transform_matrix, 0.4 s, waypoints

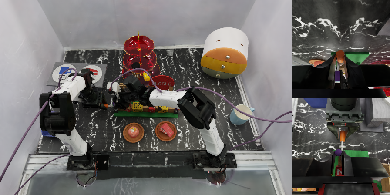R 275 183 85, 4 88 -47, 100 -4 0, 17. L 289 251 48, -2 -11 -99, 100 -5 -1, 20. Camera -189 3 940, 51 1 -86, -1 -100 -2
right matrix: 0.016 0.999 0.040 0.275 0.469 -0.043 0.882 0.183 0.883 0.005 -0.469 0.085; gripper: 0.017
left matrix: 0.044 0.999 -0.017 0.289 0.993 -0.045 -0.111 0.251 -0.111 -0.012 -0.994 0.048; gripper: 0.020

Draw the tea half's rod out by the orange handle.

right matrix: 0.013 0.999 0.033 0.275 0.473 -0.036 0.880 0.184 0.881 0.004 -0.473 0.082; gripper: 0.009
left matrix: 0.036 0.999 -0.010 0.289 0.994 -0.037 -0.101 0.261 -0.102 -0.006 -0.995 0.049; gripper: 0.011
